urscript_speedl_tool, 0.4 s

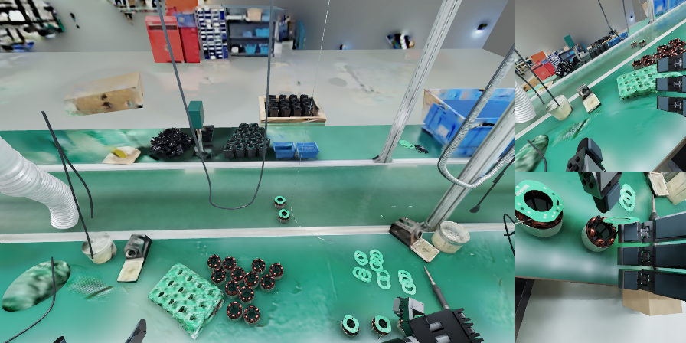R 443 770 250, -8 95 31, -90 -21 39, 29, tips -113 -68 128, -100 -100 127, -76 -119 126, -53 -137 120. L -408 678 176, -29 35 89, 95 3 30, 114, tips -111 41 144, -161 175 130, -136 197 130, -109 215 122. Base. Camera 819, 0 66 75, 100 0 0

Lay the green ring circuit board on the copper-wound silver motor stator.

speedl(in_tool([0.014, -0.007, -0.005, 0.09, 0.10, 0.01]), a=5) # right
rq_move(186) # right
set_thumb([0.000, 0.004, 0.003]) # right
set_index([-0.004, -0.005, 0.002]) # right
set_middle([-0.004, -0.006, 0.005]) # right
set_ring([-0.003, -0.005, 0.002]) # right
speedl(in_tool([0.000, 0.000, 0.000, 0.00, 0.00, 0.00]), a=5) # left
rq_move(0) # left
set_thumb([0.000, 0.000, 0.000]) # left
set_index([0.000, 0.000, 0.000]) # left
set_middle([0.000, 0.000, 0.000]) # left
set_ring([0.000, 0.000, 0.000]) # left
set_base([0.000, 0.000, 0.000])
